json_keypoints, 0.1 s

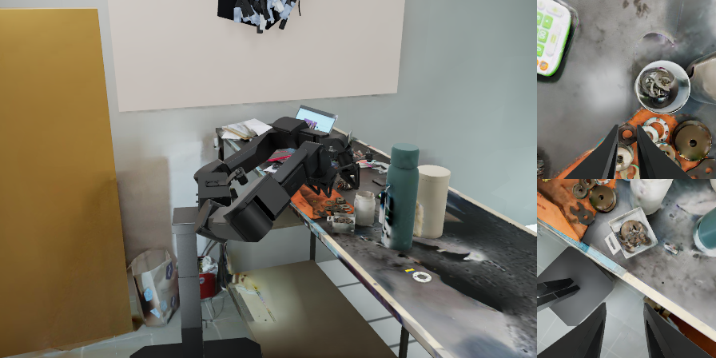R 451 -277 164, 30 30 -90, 70 -71 0, 36. L 638 -26 86, 38 -21 -90, -50 -86 -1, 17. Base. Camera 76 -1732 756, 13 93 -34, 99 -13 0
{"right": {"points": [414.5, -313.9, 272.7, 431.2, -257.3, 164.4, 470.8, -297.4, 164.3]}, "left": {"points": [593.2, -0.5, 194.7, 628.9, -41.9, 86.2, 647.6, -9.6, 86.5]}, "base": [0.0, 0.0, 0.000]}

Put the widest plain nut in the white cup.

{"right": {"points": [414.6, -314.0, 272.8, 431.4, -257.5, 164.6, 470.8, -297.4, 164.4]}, "left": {"points": [596.1, -11.9, 195.3, 632.1, -51.3, 86.8, 648.0, -25.6, 86.9]}, "base": [0.0, 0.0, -0.001]}
